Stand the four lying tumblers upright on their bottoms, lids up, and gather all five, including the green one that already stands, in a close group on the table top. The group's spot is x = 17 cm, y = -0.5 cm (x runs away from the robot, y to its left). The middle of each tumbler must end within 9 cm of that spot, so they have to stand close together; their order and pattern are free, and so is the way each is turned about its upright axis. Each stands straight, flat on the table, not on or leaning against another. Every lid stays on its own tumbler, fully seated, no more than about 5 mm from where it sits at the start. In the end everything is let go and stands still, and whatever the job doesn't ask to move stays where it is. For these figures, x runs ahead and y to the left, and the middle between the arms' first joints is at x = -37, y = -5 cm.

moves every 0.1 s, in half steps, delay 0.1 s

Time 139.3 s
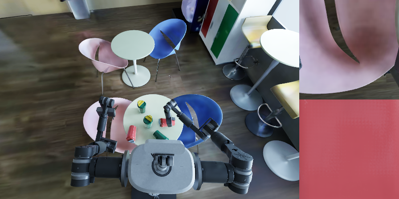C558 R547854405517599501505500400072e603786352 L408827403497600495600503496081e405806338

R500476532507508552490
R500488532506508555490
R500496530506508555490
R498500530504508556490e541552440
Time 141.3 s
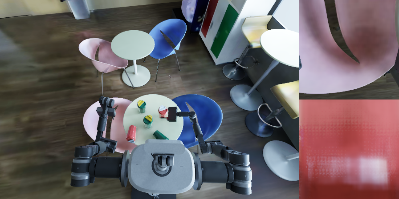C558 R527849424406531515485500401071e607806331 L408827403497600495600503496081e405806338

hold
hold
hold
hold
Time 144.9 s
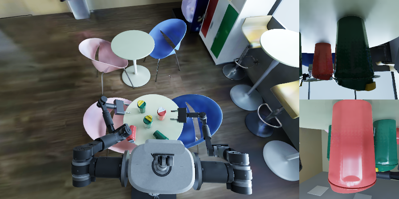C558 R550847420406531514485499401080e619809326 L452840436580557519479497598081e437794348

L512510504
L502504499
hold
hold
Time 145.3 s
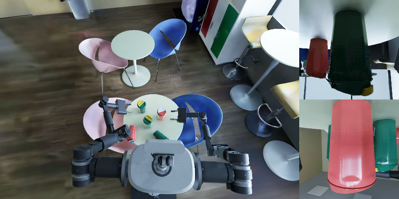C558 R550847420406531514485500401080e619809326 L455842437581556519478499598081e436795347

hold
L508516504
L515530506
L541550509501500491500
L563564517503500484500e474510498
L582548516500500487500e485504501
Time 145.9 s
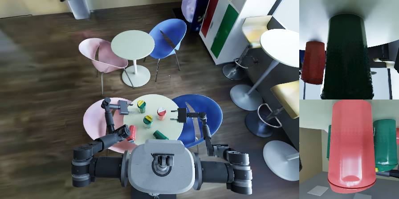C558 R550847420406531514485500401080e619809326 L461849440583552520477499597081e435795347

L587530514499500492500
L581512514
L563502512
L543498508
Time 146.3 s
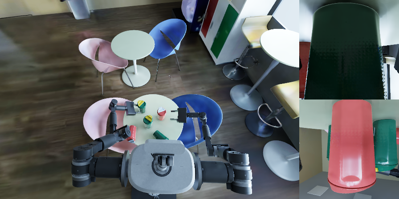C558 R550847420406531514485500401080e619809326 L478855443586547521476500597081e435795348

L529496505e496504499
L516498503e486510496
L508504497
hold
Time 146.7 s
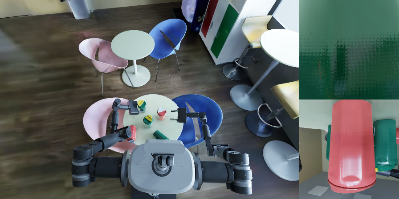C558 R550847420406531514485500401080e619809326 L483854444586547520477500597081e435795348

hold
hold
hold
L500500500500500500460
L500500500500500500460
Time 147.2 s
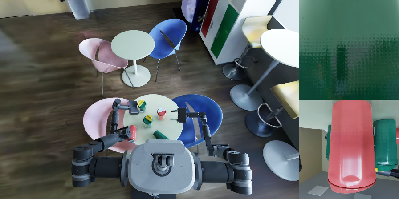C558 R550847420406531514485500401080e619809326 L483855444586547520477500597078e435795348

L500500500500500500460
L500500500500500500460
L500500500500500500460
L503484501
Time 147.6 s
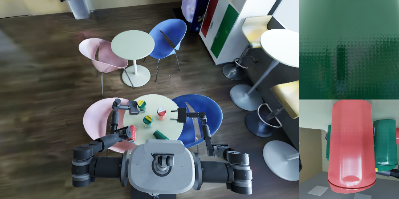C558 R550847420406531514485500401080e619809326 L483855444586547520477500597076e435795348

L505468502
L545462514500504500490
L581464527500508500490e506474530
L607476529502510499490e500462544
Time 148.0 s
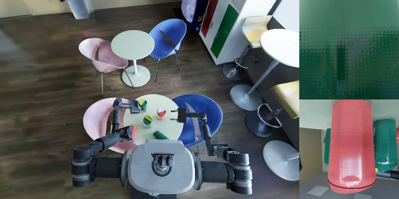C558 R550847420406531514485500401080e619809326 L491848447587547518479501598076e438792351

L611498521503512501490
L594504491500510500490
L575500466500508500490
L545506459
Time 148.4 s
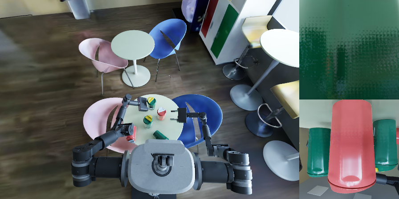C558 R550847420406531514485500401080e619809326 L508849447587547514485499599076e439787356

L517508464e500540462
L504506482e488530477
L497510491
hold
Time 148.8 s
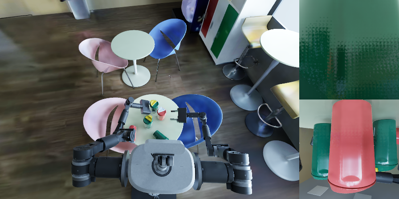C558 R550847420406531514485500401080e619809326 L513850441587547512486500599076e442792350

hold
hold
L497504492
L495508485
L495516485
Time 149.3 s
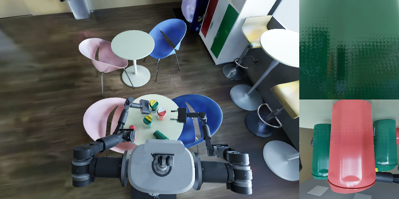C558 R550847420406531514485500401080e619809326 L512850441587547512486500599076e441793349

L496522489e470518493
L497520492e462516500
L491524492
L497512497
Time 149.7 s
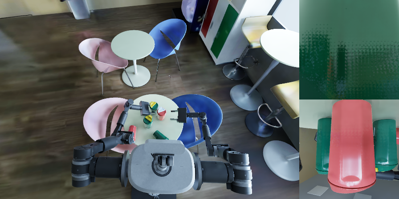C558 R550847420406531514485500401080e619809326 L511854439588547512486500599076e438796347

L498504501
Le480504505
Le480504505
L497504499
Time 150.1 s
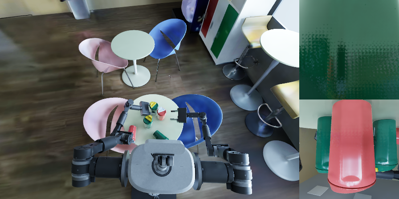C558 R550847420406531514485500401080e619809326 L512854439588547512486500599076e436796348

L499502498
hold
hold
hold
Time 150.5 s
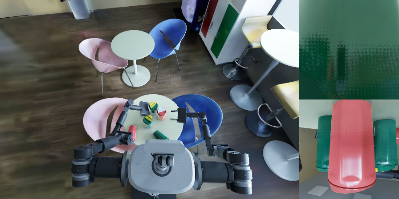C558 R550847420406531514485500401080e619809326 L511855439587547512486500599076e435796348

hold
hold
hold
R492492488505498496500 L500500500500500500514
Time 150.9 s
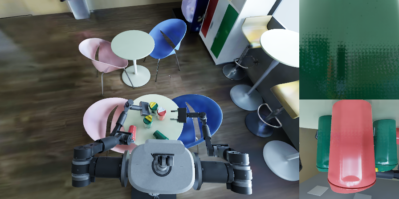C558 R550847420406531514485500401080e619809326 L511855438588547512486500599076e435797348

R483486476511498494500 L500500500500500500506
R475478458531488481500
R469472445550480466500 Le475504507
R469468447560474460500 L491500499e465508503
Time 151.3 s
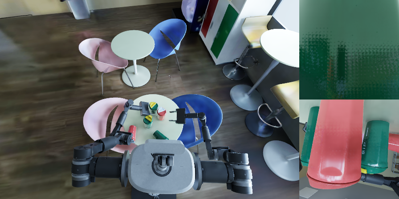C558 R545842414409539514492517402080e621811320 L512854439588546512486500599083e434797348

R470468449562468458500 L477506495
R473470452557464457500 L449492492
R474472456557460457500e519494506 L418484488
R476472460555456458500e515488520 L403480489e424530475
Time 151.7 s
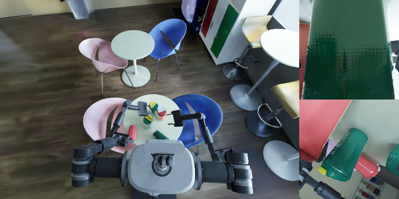C558 R539836404423562516532558425080e627812317 L501853437587547512487499599082e426800345

R471472459551454457500 L406472490e421524479
R474474460548450456500 L431478490
R474474460546446457500 L460480495
R474476462542442456500 L488488496
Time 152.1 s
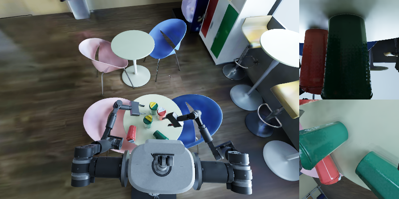C558 R534832396438577515568562461080e629808323 L487848436587547513486499599082e416804342

R472476461538440457500 L501496497
R468476462534438459500 L506498498
R467480460532436457500 L506496498e482498504
R464482457527434457500 L506498498e480498505
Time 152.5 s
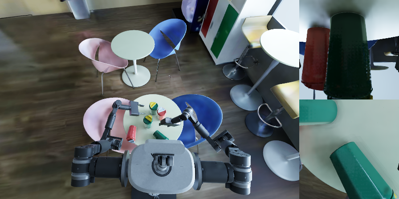C558 R529829387459590515591539513080e626799337 L486847436587547512486500599082e415805341

R463482454521434457500
R464486455515440463500
R464492457512446468500
R472502467507466478500
